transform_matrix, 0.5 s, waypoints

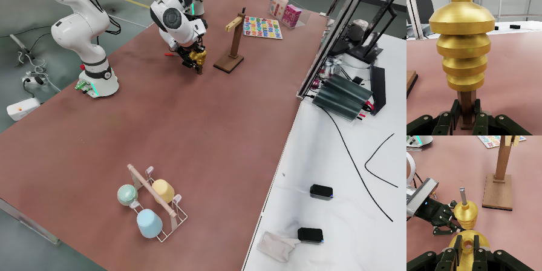R 399 -231 221, -4 70 -71, 100 5 -1, 20. L 370 -121 32, 90 -29 -31, -31 -95 0, 25. Camera 848 -1136 859, -22 56 -80, 89 45 7
right matrix: -0.025 0.999 -0.044 0.399 0.713 0.049 0.699 -0.231 0.701 -0.014 -0.713 0.221; gripper: 0.020
left matrix: 0.300 -0.307 0.903 0.370 -0.095 -0.952 -0.292 -0.121 0.949 0.002 -0.315 0.032; gripper: 0.025

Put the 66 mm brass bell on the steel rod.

right matrix: -0.086 0.993 -0.084 0.384 0.717 0.121 0.686 -0.178 0.691 -0.001 -0.723 0.271; gripper: 0.000
left matrix: 0.306 -0.306 0.902 0.370 -0.097 -0.952 -0.290 -0.119 0.947 0.001 -0.321 0.031; gripper: 0.000
